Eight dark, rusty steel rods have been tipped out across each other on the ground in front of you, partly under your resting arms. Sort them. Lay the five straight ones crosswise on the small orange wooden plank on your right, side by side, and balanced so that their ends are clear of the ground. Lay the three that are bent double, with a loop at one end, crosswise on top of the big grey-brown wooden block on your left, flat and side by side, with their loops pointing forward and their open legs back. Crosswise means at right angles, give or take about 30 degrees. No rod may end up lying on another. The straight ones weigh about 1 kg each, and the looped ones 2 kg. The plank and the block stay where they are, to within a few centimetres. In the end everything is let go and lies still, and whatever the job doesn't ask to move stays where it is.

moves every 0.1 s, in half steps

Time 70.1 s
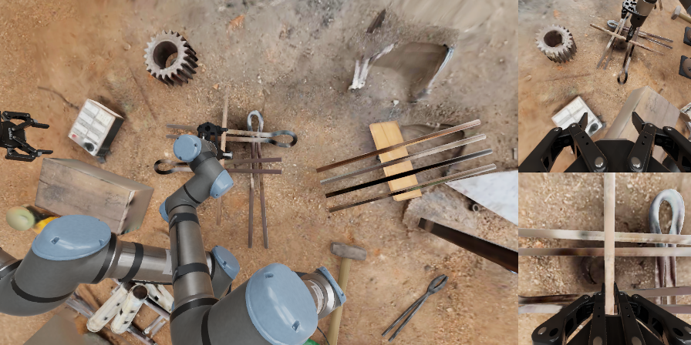C581 R425730268500600500600500494018 L304663277535594499530488406087

R500492500
R500488500
R498476501
R498466504
R498444504
R496426505
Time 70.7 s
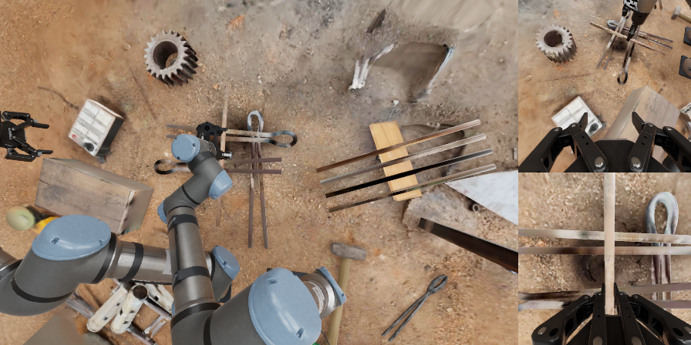C581 R425727267500600499600500494018 L304663277535594499530488406087

R496400505
R496380505
R498364504
R498356504
R498350504
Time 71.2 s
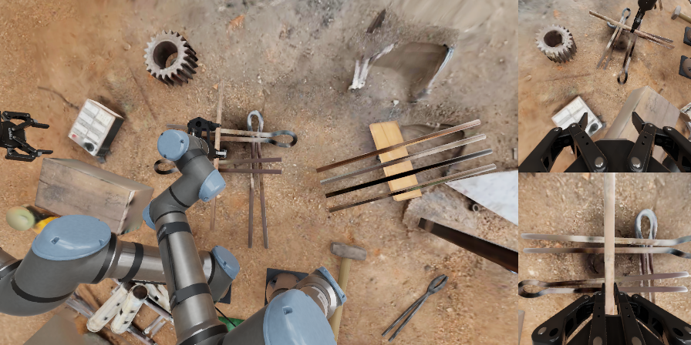C581 R425711267500600499600500494018 L304663277535594499530488406087

R498348504
R498382504
R497418502
R498452501
R498474501
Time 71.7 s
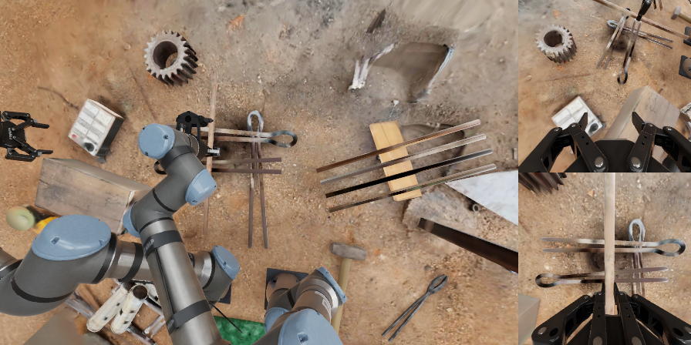C581 R425694267500600499600500494018 L304663277535594499530488406087

R498486504
R498490504
R498494504
R498494504
R498496504
R498496504
R507498512501504502490
R538504534501512502490
R586512568501526502490
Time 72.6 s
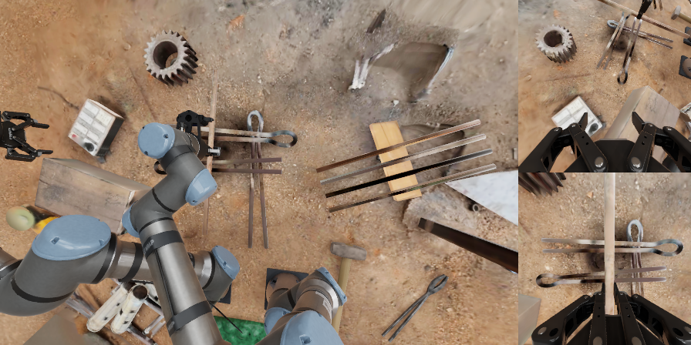C581 R427693268500600500600500493018 L304663277535594499530488406087

R648524607500542500490
R716538635500558500490
R686532615500550500490
R740542623500560500490
R683532588501546502490
